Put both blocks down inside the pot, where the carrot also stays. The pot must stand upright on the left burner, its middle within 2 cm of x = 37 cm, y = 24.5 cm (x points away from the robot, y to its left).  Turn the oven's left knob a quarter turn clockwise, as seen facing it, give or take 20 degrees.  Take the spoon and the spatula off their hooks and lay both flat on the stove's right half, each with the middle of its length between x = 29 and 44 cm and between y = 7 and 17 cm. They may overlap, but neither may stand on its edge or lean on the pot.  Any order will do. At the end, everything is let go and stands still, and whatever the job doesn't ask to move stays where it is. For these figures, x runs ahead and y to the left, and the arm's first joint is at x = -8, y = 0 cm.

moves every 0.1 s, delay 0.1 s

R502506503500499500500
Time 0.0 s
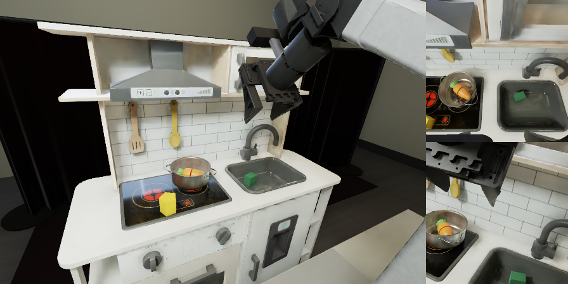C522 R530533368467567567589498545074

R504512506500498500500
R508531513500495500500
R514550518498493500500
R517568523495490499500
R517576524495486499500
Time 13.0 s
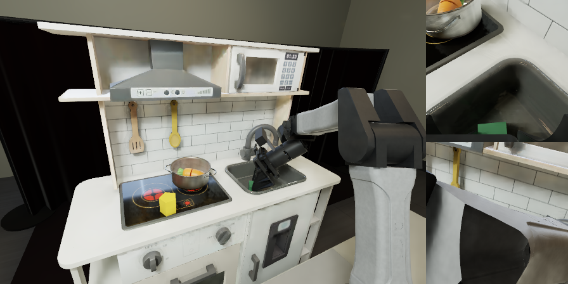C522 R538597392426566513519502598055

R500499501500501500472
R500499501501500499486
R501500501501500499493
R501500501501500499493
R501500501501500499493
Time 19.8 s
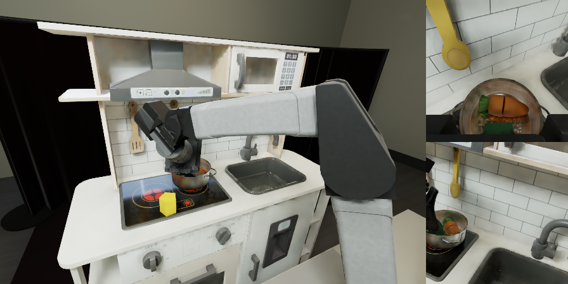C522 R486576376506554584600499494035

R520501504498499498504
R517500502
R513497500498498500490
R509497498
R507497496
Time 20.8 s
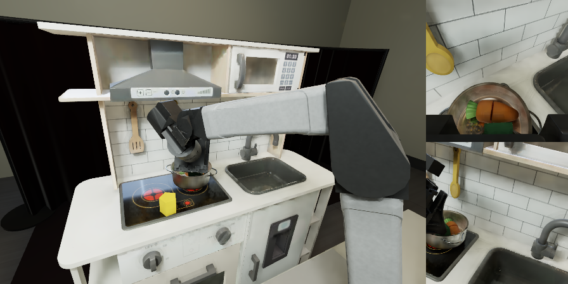C522 R492576378506555583600498494035

hold
R500501500500500500490
hold
hold
R500499500500500500504
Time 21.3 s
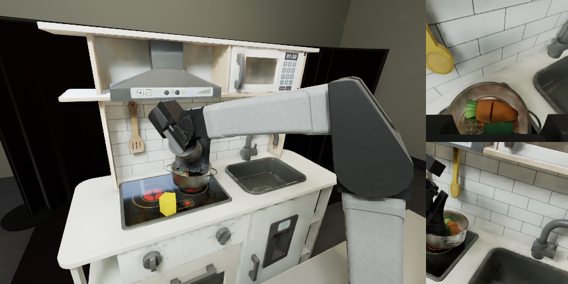C522 R492577378506555583600498495035

hold
R500500500500500500514
R500499500500500500510
R500499500500500500506
hold
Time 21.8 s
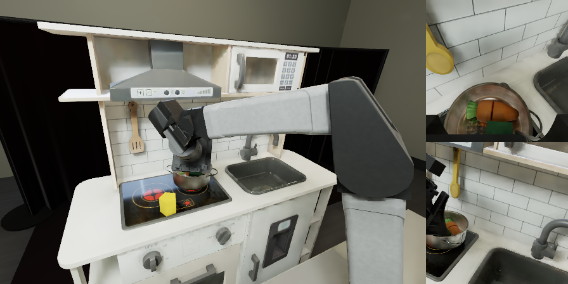C522 R492577378506555583600498495042

hold
hold
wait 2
R500493501
R500486501
R499469502501497501505
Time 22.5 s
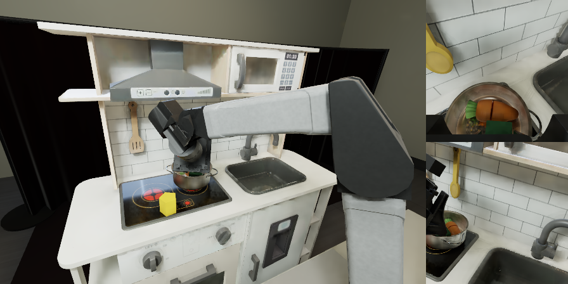C522 R493577377507556582600496495044

R495454504503494503505
R493460497505482504517
R493473489506471504515
R495496469504463500512
R496518454502459494500
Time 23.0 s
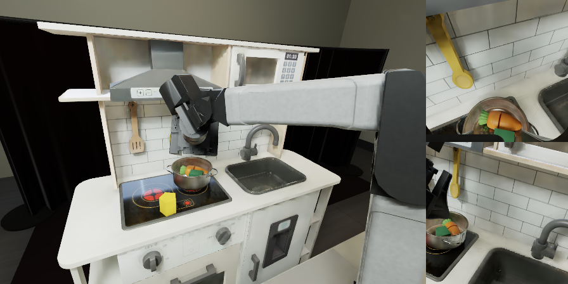C522 R491561375483547587598506516066

R491530441501457493500
R488530433502456494500
R484524430503457496500
R483521432504459497500
R486517447503467497500
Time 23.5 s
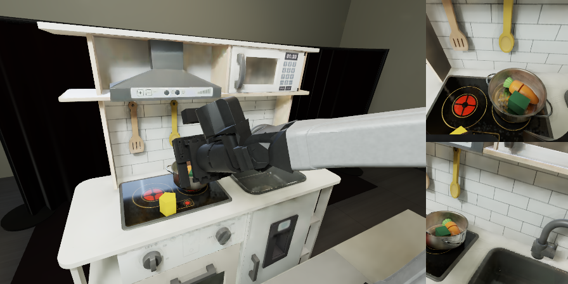C522 R491569352444543571579502562070

R489516460502475497500
R491512476501485498500
R493509485500491498500
R494507492499495498500
R495506494499496499500
